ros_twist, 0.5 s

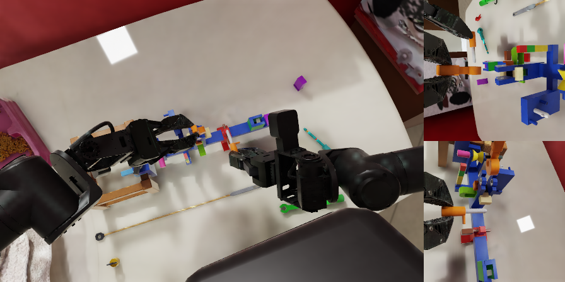R 295 -81 188, 51 29 -81, 0 -94 -34, 14. L 366 4 264, 11 -80 -59, 99 5 12, 16. Camera 168 29 942, 23 -8 -97, -33 -94 0

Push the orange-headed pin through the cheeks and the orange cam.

right_twist: {linear: {x: 0.000, y: -0.002, z: 0.000}, angular: {x: 0.00, y: 0.00, z: 0.00}}
right_gripper: {position: 0.000}
left_twist: {linear: {x: 0.015, y: -0.002, z: -0.029}, angular: {x: -0.02, y: -0.17, z: -0.12}}
left_gripper: {position: 0.000}
